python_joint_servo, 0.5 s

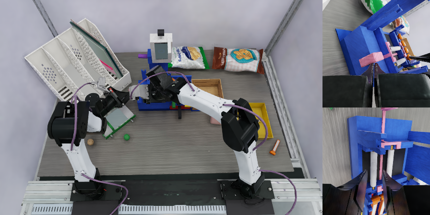R joints 46 119 99 -31 -2 -53, 391 62 133, 41 48 -78, 88 3 48, 24. L joints -1 113 34 73 37 -46, 418 180 105, 79 -61 -8, -34 -55 76, 0. Camera -140 21 964, 49 2 -87, -1 -100 -2
right.servo_j([0.796, 2.070, 1.722, -0.539, -0.032, -0.924])
right.gripper.move(0.024)
left.servo_j([-0.019, 1.967, 0.590, 1.275, 0.650, -0.804])
left.gripper.move(0.000)

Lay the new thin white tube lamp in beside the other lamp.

right.servo_j([0.769, 2.014, 1.762, -0.560, 0.027, -0.957])
